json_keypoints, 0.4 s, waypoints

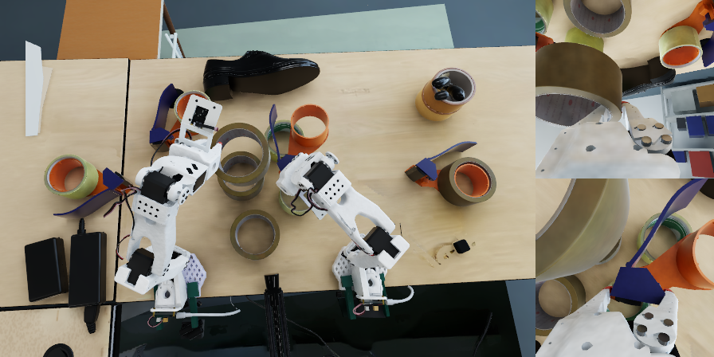R 171 -44 123, 27 19 -94, 67 -74 4, 53. L 207 95 205, 63 -31 -72, 43 90 -2, 7. Camera 6 14 696, 26 -3 -96, -5 -100 2
{"right": {"points": [138.9, -67.4, 236.2, 146.5, -17.5, 121.4, 195.4, -71.0, 124.4]}, "left": {"points": [131.9, 132.7, 290.6, 212.8, 107.5, 204.5, 201.0, 82.8, 205.0]}}

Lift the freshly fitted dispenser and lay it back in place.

{"right": {"points": [95.3, -55.0, 239.8, 108.8, -14.5, 126.5, 135.4, -30.9, 128.1]}, "left": {"points": [130.0, 125.1, 290.3, 209.0, 93.9, 204.9, 199.8, 76.2, 205.3]}}
